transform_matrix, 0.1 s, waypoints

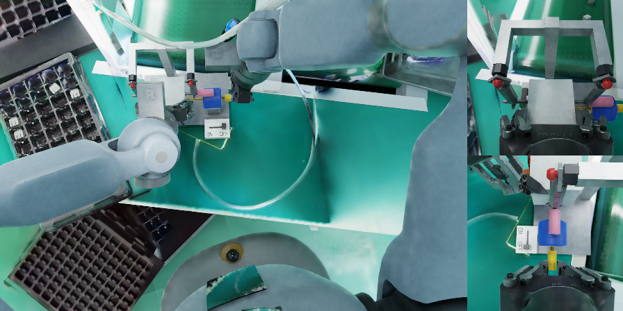R 461 -124 92, 5 16 -98, 96 -30 0, 13. L 488 14 120, 49 -15 -86, -30 -96 0, 72. Camera 154 -17 1129, 17 -6 -98, -33 -94 0
right matrix: 0.292 0.955 0.053 0.461 0.941 -0.296 0.164 -0.124 0.173 0.002 -0.985 0.092; gripper: 0.013
left matrix: 0.818 -0.296 0.493 0.488 -0.256 -0.955 -0.149 0.014 0.515 -0.004 -0.857 0.120; gripper: 0.072

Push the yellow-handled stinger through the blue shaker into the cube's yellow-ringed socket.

right matrix: 0.304 0.951 0.058 0.464 0.937 -0.309 0.164 -0.115 0.174 0.004 -0.985 0.092; gripper: 0.001
left matrix: 0.818 -0.297 0.493 0.487 -0.256 -0.955 -0.152 0.012 0.515 -0.002 -0.857 0.120; gripper: 0.060
